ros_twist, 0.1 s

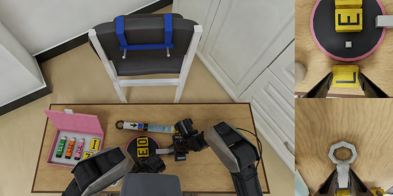R 320 -85 313, -3 45 -89, -100 -7 0, 22. L 199 42 321, 1 -1 -100, 7 -100 1, 51. Camera 160 -1 1276, 41 3 -91, 2 -100 -2

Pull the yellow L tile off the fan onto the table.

right_twist: {linear: {x: 0.000, y: 0.000, z: 0.000}, angular: {x: 0.00, y: 0.00, z: 0.00}}
right_gripper: {position: 0.009}
left_twist: {linear: {x: 0.001, y: 0.004, z: -0.002}, angular: {x: 0.00, y: 0.00, z: 0.00}}
left_gripper: {position: 0.036}
